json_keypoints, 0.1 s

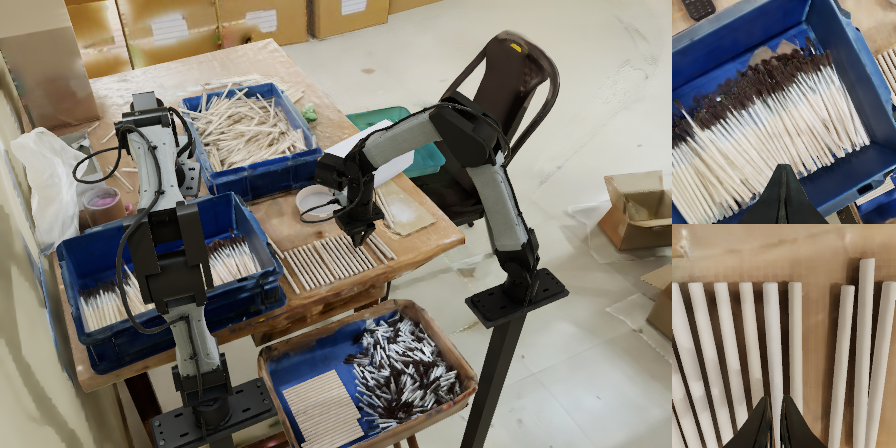R 299 -101 30, 2 2 -100, 2 -100 -2, 9. L 314 268 271, 37 -17 -91, -43 -90 0, 0. Camera -587 363 981, 68 -31 -67, -42 -91 0
{"right": {"points": [296.6, -102.7, 150.3, 299.0, -86.5, 30.6, 299.7, -115.0, 30.1]}, "left": {"points": [270.2, 288.7, 381.2, 309.8, 258.9, 271.4, 318.3, 277.0, 271.4]}}

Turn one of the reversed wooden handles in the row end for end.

{"right": {"points": [295.3, -101.2, 149.5, 297.8, -85.2, 29.8, 298.4, -113.1, 29.4]}, "left": {"points": [270.3, 288.5, 381.2, 309.7, 258.8, 271.3, 318.3, 276.9, 271.3]}}
